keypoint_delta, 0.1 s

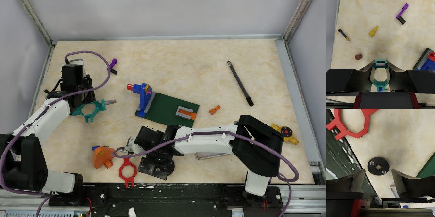R -39 920 281, -29 96 7, 23 0 97, 86. L -332 841 534, -13 71 69, 98 0 19, 32. Camera 953, -3 87 49, 100 4 0

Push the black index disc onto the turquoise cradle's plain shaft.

R501514500507503498507502498 L500500500469500494531500506
